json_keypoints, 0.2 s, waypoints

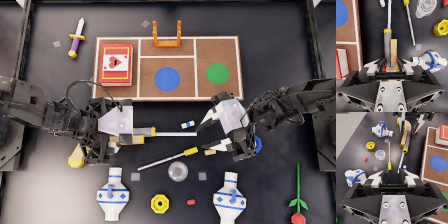R -15 -83 59, -22 71 -67, 96 29 -1, 35. L -4 131 18, 1 -34 -94, -100 -4 0, 39. Camera -131 -2 693, 27 1 -96, 0 -100 -1
{"right": {"points": [11.5, -167.5, 139.8, -41.4, -90.7, 59.4, 11.2, -74.6, 59.0]}, "left": {"points": [-5.6, 171.0, 130.6, -33.7, 129.4, 17.7, 25.2, 132.0, 17.5]}}

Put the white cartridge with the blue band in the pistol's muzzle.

{"right": {"points": [48.8, -171.0, 140.5, -3.5, -92.5, 61.3, 49.6, -76.8, 61.2]}, "left": {"points": [-5.6, 171.0, 130.6, -26.9, 129.5, 17.7, 18.5, 131.5, 17.6]}}
